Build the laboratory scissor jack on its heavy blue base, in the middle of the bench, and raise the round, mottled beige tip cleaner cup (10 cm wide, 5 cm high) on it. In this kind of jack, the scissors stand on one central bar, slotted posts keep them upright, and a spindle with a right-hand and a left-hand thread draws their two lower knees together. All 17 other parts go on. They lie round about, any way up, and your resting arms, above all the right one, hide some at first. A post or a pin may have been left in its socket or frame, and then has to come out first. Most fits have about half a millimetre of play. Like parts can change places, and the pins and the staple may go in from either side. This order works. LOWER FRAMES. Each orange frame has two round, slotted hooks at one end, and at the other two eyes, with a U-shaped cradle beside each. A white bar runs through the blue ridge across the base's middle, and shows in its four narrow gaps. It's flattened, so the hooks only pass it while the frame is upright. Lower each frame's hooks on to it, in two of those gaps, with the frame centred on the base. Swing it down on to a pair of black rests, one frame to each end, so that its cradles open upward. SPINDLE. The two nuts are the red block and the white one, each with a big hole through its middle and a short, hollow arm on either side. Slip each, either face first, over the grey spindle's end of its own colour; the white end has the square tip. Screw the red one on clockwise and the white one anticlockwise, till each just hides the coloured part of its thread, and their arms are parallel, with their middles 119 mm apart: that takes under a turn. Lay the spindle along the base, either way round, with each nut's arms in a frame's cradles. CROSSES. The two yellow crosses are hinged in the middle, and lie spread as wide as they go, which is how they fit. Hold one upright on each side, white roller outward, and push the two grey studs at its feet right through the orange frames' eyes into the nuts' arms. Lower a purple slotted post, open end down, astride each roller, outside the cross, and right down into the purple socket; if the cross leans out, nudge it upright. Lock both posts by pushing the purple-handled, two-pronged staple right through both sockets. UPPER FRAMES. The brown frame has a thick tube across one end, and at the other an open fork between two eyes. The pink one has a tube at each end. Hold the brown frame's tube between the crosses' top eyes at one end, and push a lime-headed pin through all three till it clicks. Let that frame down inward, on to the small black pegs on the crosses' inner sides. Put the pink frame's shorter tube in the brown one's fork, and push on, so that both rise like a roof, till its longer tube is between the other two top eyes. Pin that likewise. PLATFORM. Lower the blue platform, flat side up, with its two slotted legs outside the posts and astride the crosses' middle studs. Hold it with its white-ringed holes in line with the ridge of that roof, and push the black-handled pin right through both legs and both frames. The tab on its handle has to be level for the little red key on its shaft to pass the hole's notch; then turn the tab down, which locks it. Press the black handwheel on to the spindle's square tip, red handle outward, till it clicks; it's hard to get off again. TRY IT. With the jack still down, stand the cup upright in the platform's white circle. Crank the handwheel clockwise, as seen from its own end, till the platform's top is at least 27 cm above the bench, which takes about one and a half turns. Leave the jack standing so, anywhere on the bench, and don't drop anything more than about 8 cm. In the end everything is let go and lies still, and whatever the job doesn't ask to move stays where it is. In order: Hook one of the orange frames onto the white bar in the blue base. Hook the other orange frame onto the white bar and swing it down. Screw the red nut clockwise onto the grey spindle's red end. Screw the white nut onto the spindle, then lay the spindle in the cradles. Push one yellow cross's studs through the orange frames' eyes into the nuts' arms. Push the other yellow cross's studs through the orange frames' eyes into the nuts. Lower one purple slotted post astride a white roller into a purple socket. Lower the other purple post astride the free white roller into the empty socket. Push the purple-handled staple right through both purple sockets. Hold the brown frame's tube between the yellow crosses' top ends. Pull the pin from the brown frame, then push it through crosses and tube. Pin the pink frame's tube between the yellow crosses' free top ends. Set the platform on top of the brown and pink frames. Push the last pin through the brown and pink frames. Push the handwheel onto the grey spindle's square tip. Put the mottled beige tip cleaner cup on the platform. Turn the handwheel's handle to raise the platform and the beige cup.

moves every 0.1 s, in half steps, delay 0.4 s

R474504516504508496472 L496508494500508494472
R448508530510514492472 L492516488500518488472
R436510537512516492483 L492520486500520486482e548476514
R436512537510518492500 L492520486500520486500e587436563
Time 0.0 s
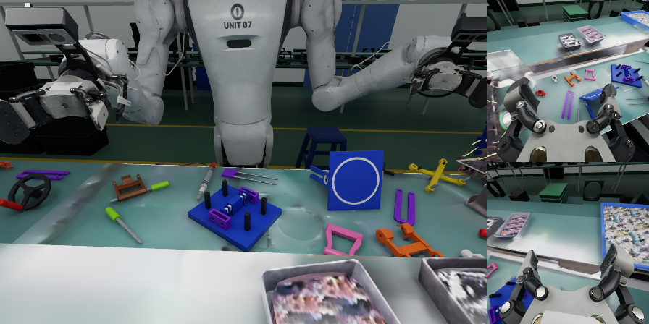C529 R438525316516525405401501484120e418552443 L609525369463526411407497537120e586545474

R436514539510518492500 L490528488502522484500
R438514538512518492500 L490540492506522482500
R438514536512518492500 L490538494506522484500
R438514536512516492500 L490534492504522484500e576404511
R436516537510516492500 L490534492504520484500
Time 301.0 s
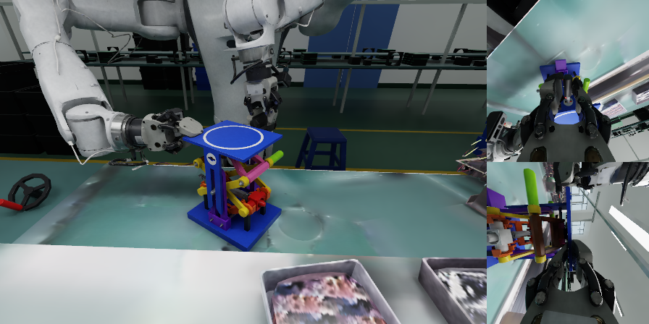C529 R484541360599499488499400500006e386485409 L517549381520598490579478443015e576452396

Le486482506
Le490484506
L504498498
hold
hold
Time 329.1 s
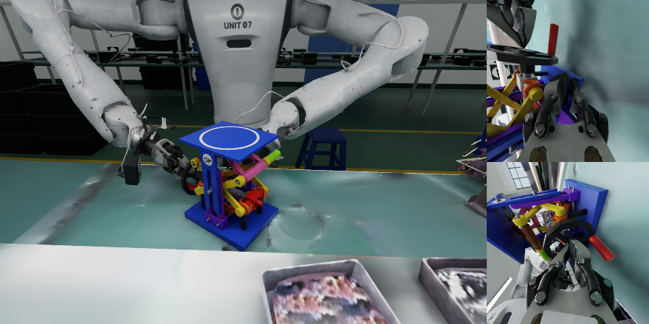C529 R473575373584533456475594522000e381486414 L488590379431561461522569569000e596505404

R504496498 L520526510506498492500
R504496498 L520526510506498492500
R478490512498500500500 L518528510506498492500
R452486524498502500500 L518528510506498492500
R438482504498514502528 L518526510506498492500
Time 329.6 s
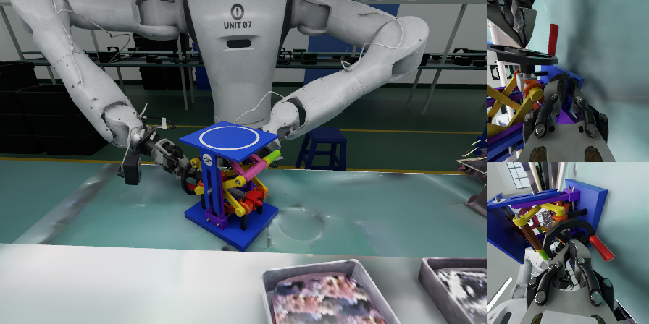C529 R473575373584533456475594522000e380485416 L488590379431561461522569569000e596505404

R440472476494522504528 L520526510504498492500
R454472472494520504520 L520528510504498492500
R456474468494522504500 L518528510506498494500
R454472462492526504500 L518526510506498494500
R460476466492522502500e480504548 L520526510506498494500
R458476468494522502500e480510552 L520528510506498492500
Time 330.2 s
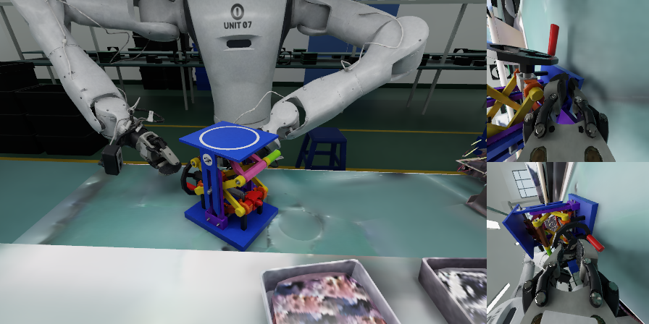C529 R460570371577533445475594522027e373482427 L488590379431561461522569569000e596505404

R450472462492526502500 L518528510506498492500
R458472468492522502500 L518526510504498492500
R456474472494524502500 L518526510504498492500
R448470470492528500500 L518526510506500494500
R454474474492522500500 L518526510506500494500
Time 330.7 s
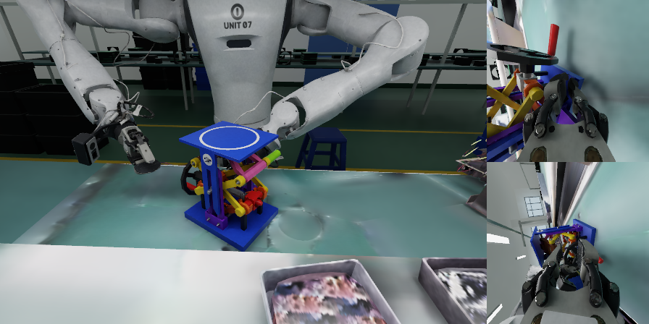C529 R448563361562531428476595521027e369483439 L488590379431561461522569569000e596505404

R452474474494522500500 L520528510506498492500
R446470470492528498500 L520528510504498492500
R454470474492524498500e502480492 L518526510504498492500
R454474480494522498500e502468482 L518526510506498492500
R446474480494524500500 L518526510506498494500
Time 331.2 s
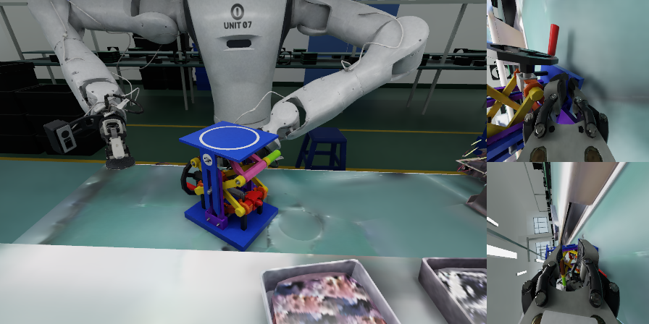C529 R435557354544528414479596520027e366485449 L488590379431561462522569569000e596505404

R454478484494522500500 L520526510506498494500
R454478484494522498500 L520528510504498494500
R444476484494526496500 L518528510504498492500
R452480488496522498500 L518526510506498492500
R454480490496522496500 L518526510506500492500
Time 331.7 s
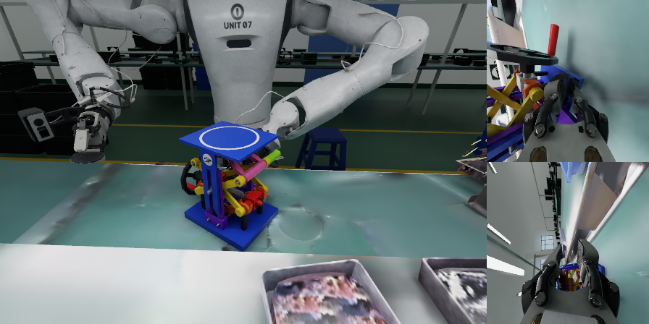C529 R421550347522521405485597518027e366481449 L488590379431561461522569569000e596505404

R442476488494526494500 L518526510506500492500
R454480492496520496500 L518526510506498494500
R452482494496522494500 L518528510506498494500
R438480494494528492500e498508512 L518528510506498494500
R454484496496520494500 L518526510504498494500
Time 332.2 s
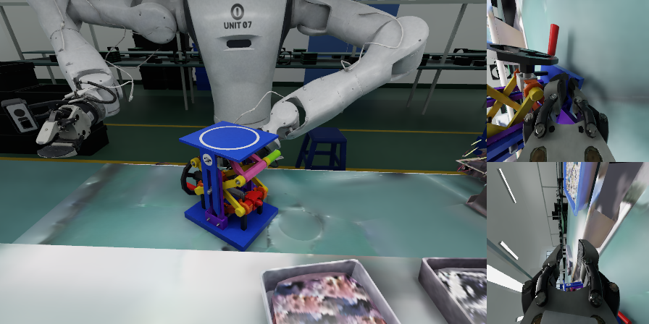C529 R406544344500515401493599515027e366480450 L488590379431561461523569569000e596505404

R452484496494522492500 L518526510504498494500
R436482497494528490500 L520528510506498492500
R454488498496520492500 L520528510506498492500
R454486498496522492500 L518526510506498492500
R438486502494530488500 L518526510506498492500
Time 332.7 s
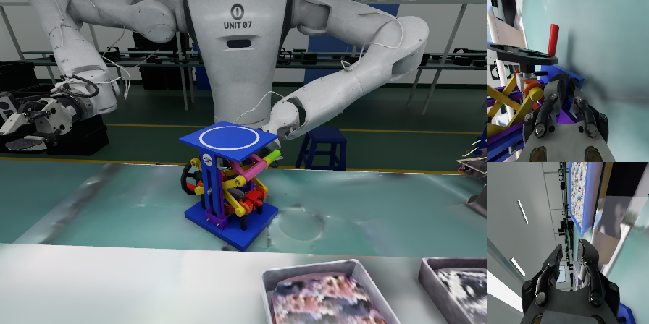C529 R393539343480512403502599512027e366480451 L488590379431561461522569569000e596505404

R458488500494518492500 L518526510506500492500
R458492502496520490500 L520528512504500492500
R440492504496528484500 L520526510504498494500
R432492507494532480500 L518526510506498494500
R432494507492532480500e498526512 L518528510506498494500
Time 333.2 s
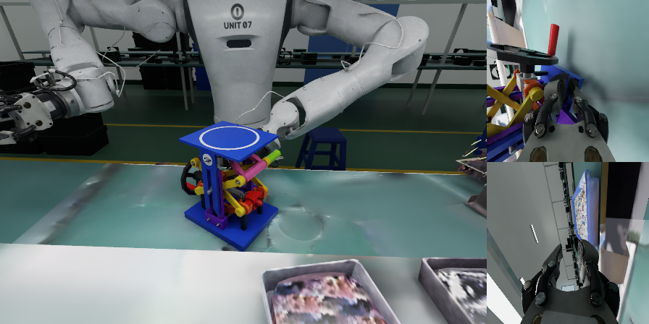C529 R380536343461511409513599506027e366483453 L488590379431561461523569569000e596505404

R436502509494530478500 L518528510506498494500
R438504510494530478500 L518526510506498492500
R442506510494528478500 L518526510506498492500
R446512510494528474500 L518526510504498492500
R450516508496526474500 L518528510504498494500
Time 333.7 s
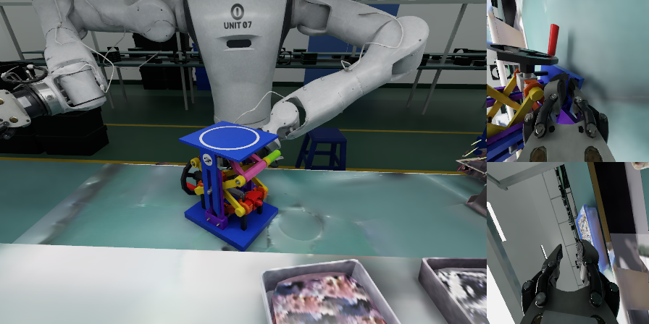C529 R363536345439517422531595497027e366487454 L488590379431561461522569569000e596505404

R452520508496526472500 L518526510506500494500
R456524506494524472500 L518526512506500492500
R460526506494524470500 L520528510506498492500
R464530504496522470500 L520528510506498492500
R468530500496520468500 L518526512506498492500
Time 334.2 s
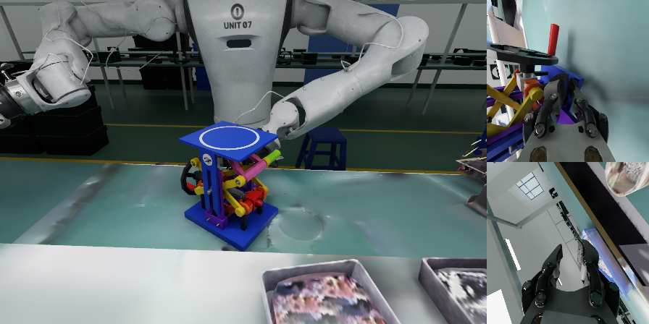C529 R350541348427530438550585483027e366494456 L488590379431561461522569569000e596505404

R472536500496518466500 L518526512506498494500
R474536496496516468500 L520528510506498494500
R480538494496516466500 L520528510506498494500
R484540490494514464500 L518526512504498492500
R488538486494512464500 L518526510504498492500
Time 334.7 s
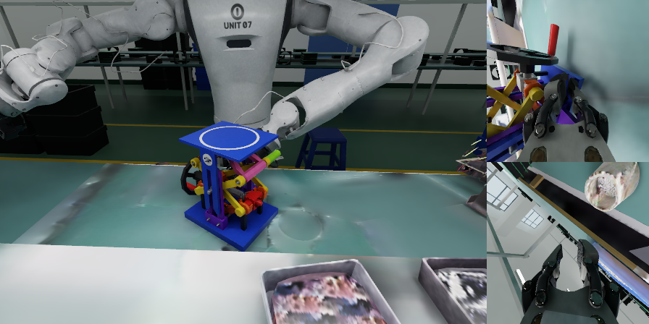C529 R341550350429550451568567470027e368504456 L488590379431561461523569569000e596505404

R490542486496510464500 L518526510506498494500
R496540482496508464500 L518526512506498494500
R498540480496506464500 L520528510506498494500
R502536478496504466500 L520528510506498494500
R502532480496504470500e522534478 L518526512506498492500
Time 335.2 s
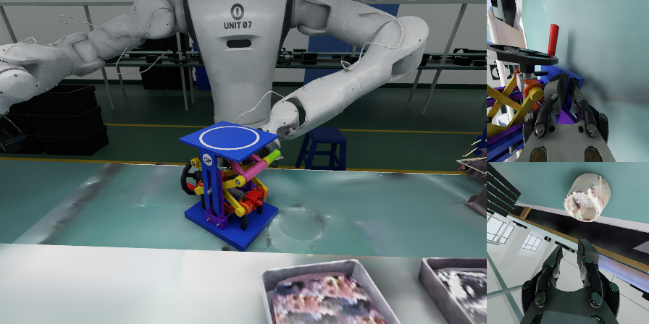C529 R338562347444571457582541460027e372513454 L488590379431561461523569569000e596505404

R502524484496502476500e518528480 L518526512506498492500
R504520486496502482500 L518528510506498492500
R502516488498500486500 L520528510506498494500
R504514490498500488500 L518526512506498494500
R502512492498500490500 L518526512504498492500
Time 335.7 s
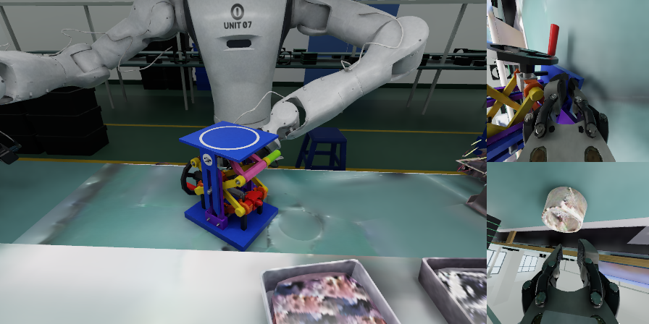C529 R340571343465583456589515458027e376520449 L488590379431561461522569569000e596505404

R504512492500498490500 L518528510504498492500
R502512492500500492500 L518526510506500494500
R504514494498500492500 L518526512506500494500
R504510496 L520528512506498494500
L520528510506498492500
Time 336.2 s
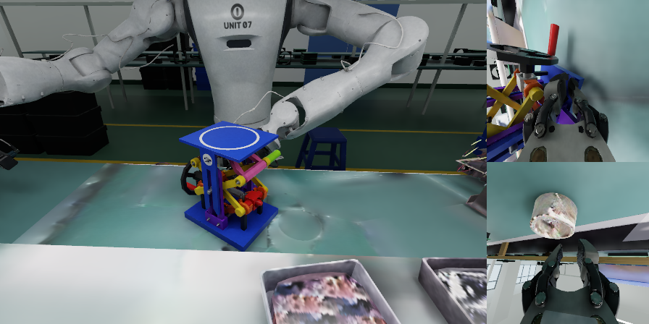C529 R341574340475586455591504458027e378523446 L488590379431561461522569569000e596505404

L518526510504498492500
L518526512504498492500
L518526512506498494500
L520526510506500494500
L520528510506500494500
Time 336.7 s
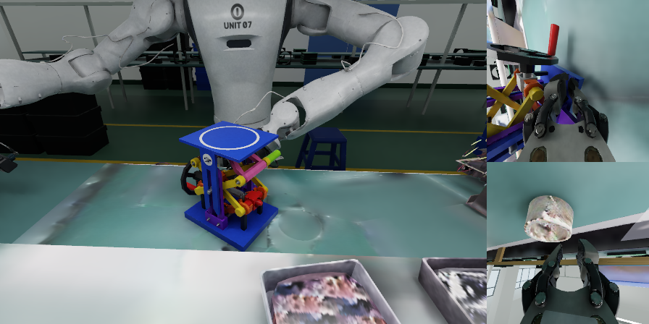C529 R342576340478586454591501458027e378524445 L488590379431561461522569569000e596505404

L518528512506498492500
L518526512504498492500
L518526510504498492500
L518528510506498492500
L518526512506498494500
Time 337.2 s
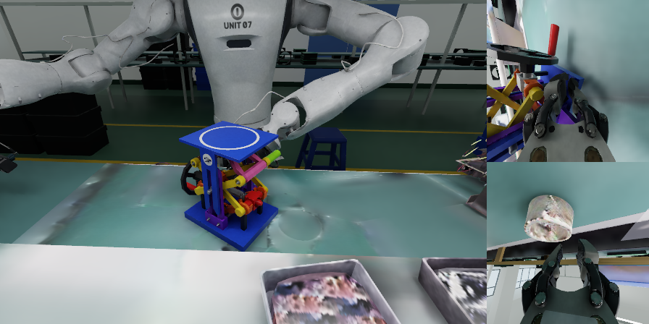C529 R341576339478586454591501458027e378524445 L488590379431561461522569569000e596505404

R502518496 L518526512506498494500
R504532494 L520528510506498494500
R506536496 L520528510506498494500
R504520498 L518526512506498492500
R500516498 L518526512506498492500
R498516496 L518528510506498492500
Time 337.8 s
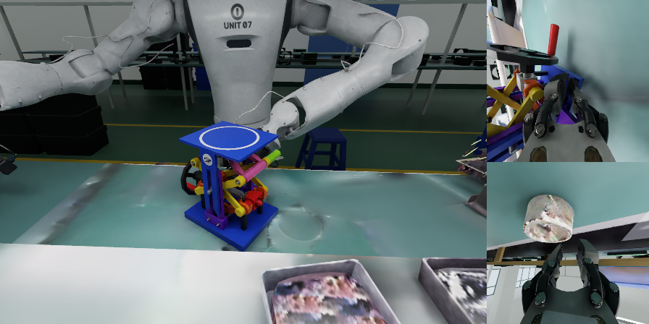C529 R342579339478586454591501458027e379524444 L488590379431561461522569569000e596505404

R500518496 L518528510506500494500
R500516496 L518526512506500494500
R500514496 L520526512504498492500
R498514498 L520528512504498492500
R500510498 L518528512506498492500
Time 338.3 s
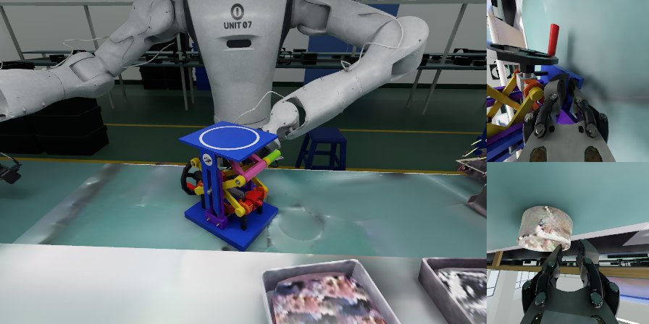C529 R342584338478586454591501458027e381526443 L488590378431561461522569569000e596505404

R500510500 L518526512506498494500
R500506498502500500473 L518526512506498494500
R500502500502500500473 L518528512506498492500
R502500500500500500485 L518528512506498492500
R502500502500500500491 L518526512506498494500
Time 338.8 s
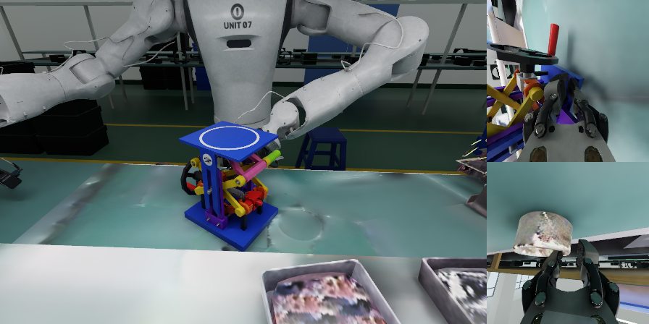C529 R341587337478586454591501458027e382527441 L488590378431561461522569569000e596505404

R502500500500500500491 L518526512506500494500
R500500500500500498491 L518528512506500494500
L518528512506498492500
L518526512506498492500
L518526512506498492500
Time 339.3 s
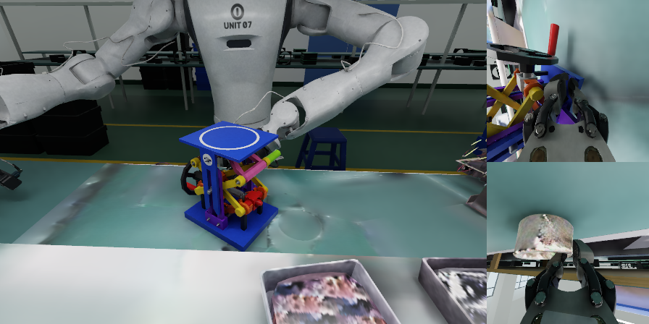C529 R341587337478586454591501458010e382527441 L488590378431561461522569569000e596505404

L518528512506498492500
L518528512506498494500
L518526512506500494500
L518526512506500494500
L518528512506498492500
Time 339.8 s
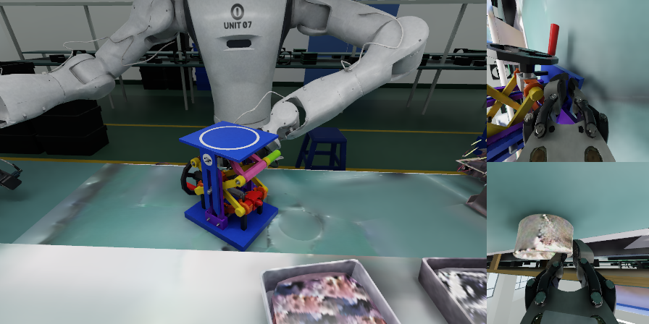C529 R341587337478586454591501458010e382527441 L488590378431561461522569569000e596505404

L518528512506498492500
R496460502500500506491 L518526512506498492500
R492420504500502510491 L518526512506498492500
R476416504498504524491 L518528512506500492500
R466438508498506534491 L518528512506500494500
R470450512498504538491 L518526512506498494500
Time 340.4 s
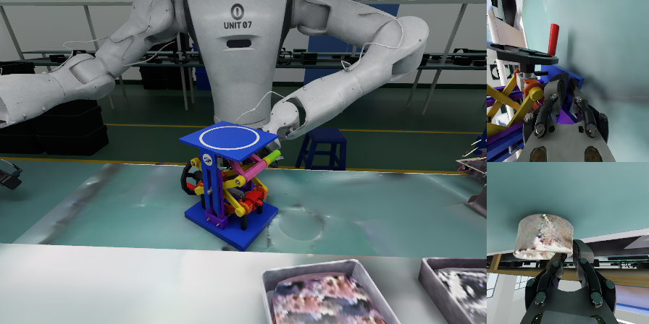C529 R342585338478587455591502458010e381526442 L488590378431561461522569569000e596505404

R472450512498504538491 L518526512506498492500
R474448512500504538491e492492516 L518528512504498492500
R476446512500502538491e492492514 L518528512506498494500
R482442512500502538491 L518526512506498494500
R482438512500502538491 L518526512506498494500
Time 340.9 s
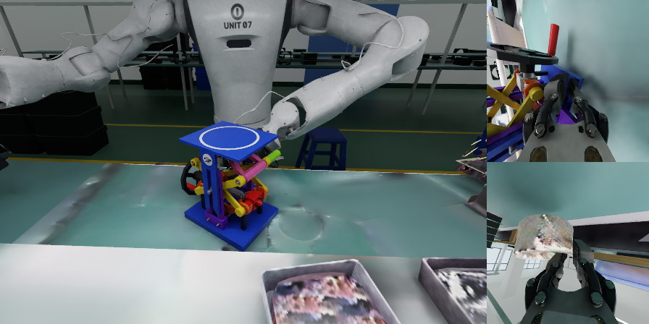C529 R333567340452576456584526452010e377521447 L488590378431561461522569569000e596505404

R488438510500502538491 L518528512506498492500
R490436510500502538491 L518528512506498492500
R496436508500500538491 L518526512506500494500
R496434510500500538491 L518526512506500494500
R500434508500500538491e496492504 L518528512506498492500
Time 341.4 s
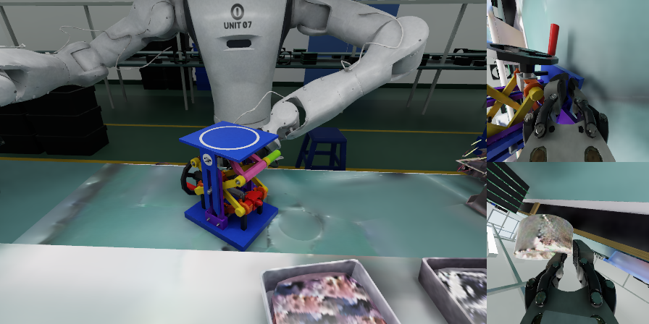C529 R327552344427554459568553449010e374517450 L488590378431561461522569569000e596505404

R504432508500500538491e500500502 L518528512506498492500
R510436506500500536491 L518526512506498492500
R512432506500500536491 L518526512506498494500
R516430504502500538491 L518526512506500494500
R520428504502500538491e502506500 L518526512506500494500
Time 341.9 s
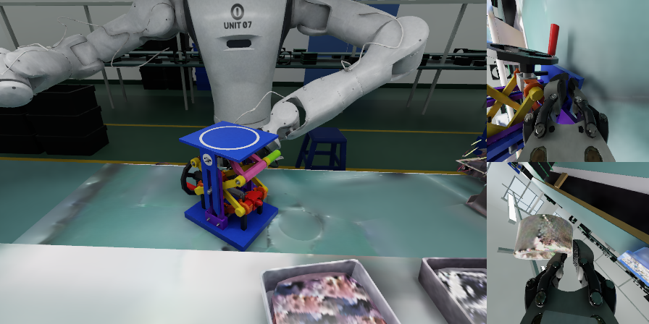C529 R325533346412525460545573448010e372513451 L488590378431561461522569569000e596505404

R524430502500498538491e506514504 L518528512504498492500
R526434504500498536491 L518528512504498492500
R530436502502498536491 L518526512506498492500
R534434500502498538491 L518526512506498494500
R538434500502498536491e508522506 L518526512506498494500
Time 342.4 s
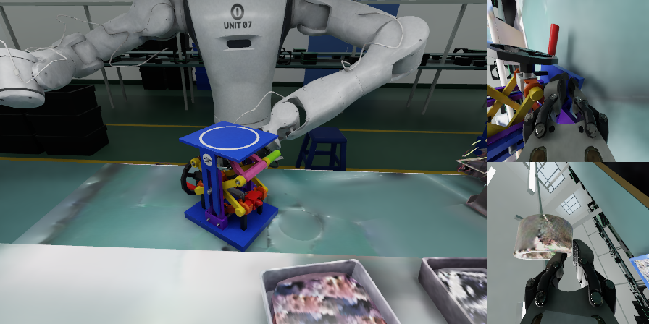C529 R329514348408493461516584449010e371513451 L488590378431561461522569569000e596505404

R542436500502496536491e512528510 L518528512506500494500
R544442500500496536491 L518528512506500494500
R546440498502496536491 L518526512506498492500
R550442496504496536491 L518526512506498492500
R554440498502496538491e510524508 L518528512506498492500
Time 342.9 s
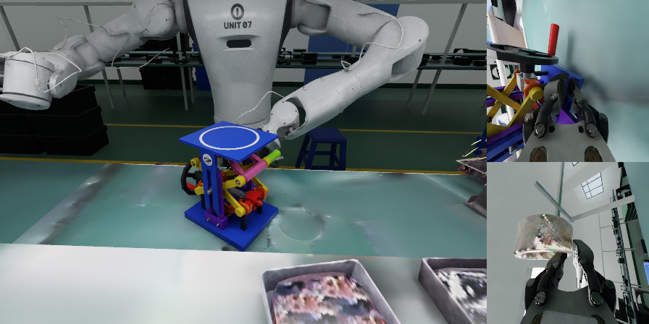C529 R337496349416464459487586450010e372514452 L488590378431561461522569569000e596505404

R558448496504496538491e516534510 L518528512506498492500
R554454500502498534491 L518526512506498494500
R560452498502496536491 L518526512506500494500
R566452493504496538491 L518528512506500494500
R568458491506496538491e502506506 L518528512506498492500
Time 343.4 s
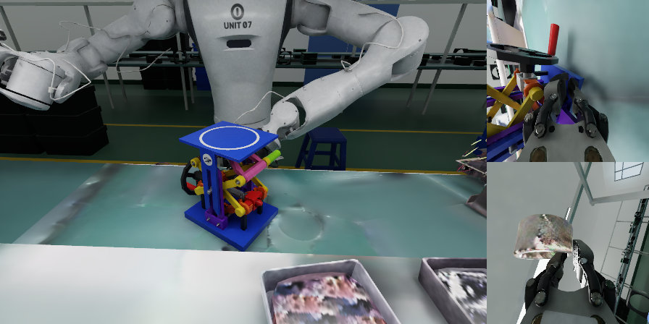C529 R350480348435438456459578452010e373516453 L488590378431561461522569569000e596505404

R570460491504494538491e504510508 L518526512506498492500
R564466497502496534491 L518526512506498492500
R568468495504496536491 L518528512506498492500
R546480494504496524491 L518528512506498492500
R548484494504496522491e498494502 L518526512506500494500
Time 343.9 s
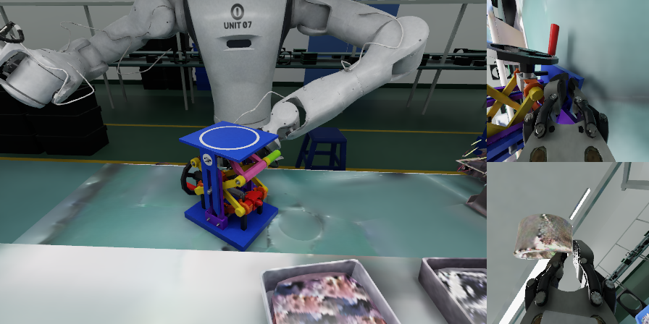C529 R367468347460421452437561452010e372515454 L488590378431561461522569569000e596505404

R564480493504496532491e496490502 L518526512506500494500
R544484498502496522491 L518528512506498492500
R546486496502496522491 L518528512504498492500
R566484495504496532491 L518526512504498492500
R548488496504496522491 L518526512506500494500
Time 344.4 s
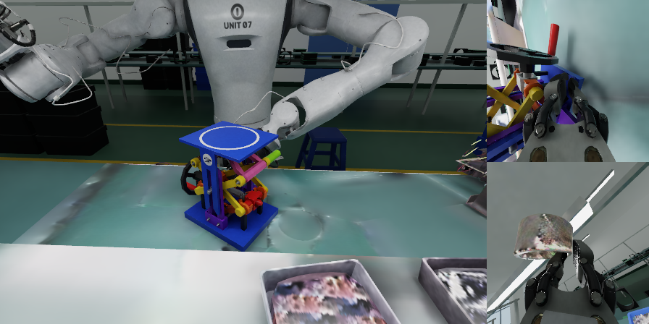C529 R381462346484415449424543452010e371512455 L488590378431561461522569569000e596505404

R550492496504496522491 L518526512506500494500
R568492493504496532491 L518528512506498492500
R550492498502496522491 L518528512506498492500
R542496498502496520491 L518526512506498492500
R552498496504496524491 L518526512506498494500
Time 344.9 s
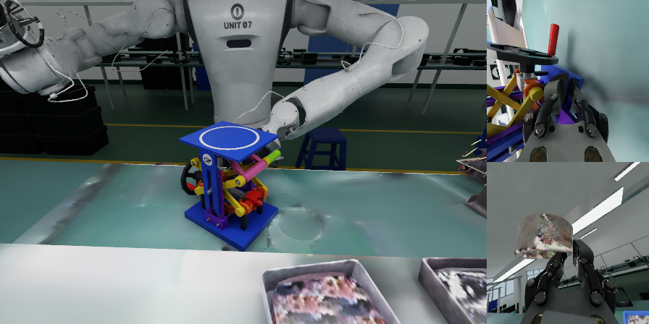C529 R393458345503415447417528451010e369507455 L488590378431561461522569569000e596505404

R550498496504496524491e498492500 L518528512506500494500
R530498500502498514491e500500500 L518528512506500494500
R520498500500498510491 L518526512506498492500
R526502498500498512491 L518526512506498492500
R524502498502498510491 L518528512506498492500
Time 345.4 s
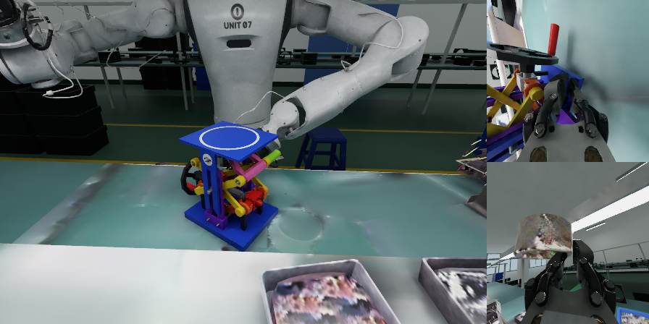C529 R407457344523420445414510449010e368503454 L488590378431561461522569569000e596505404

R520502498502498508491 L518528512506498492500
R520502500502498510491 L518526512506498492500
R520502500502498508491 L518526512506500494500
R520502500502498508491 L518526512506500494500
R518502500500500508491 L518528512506498492500
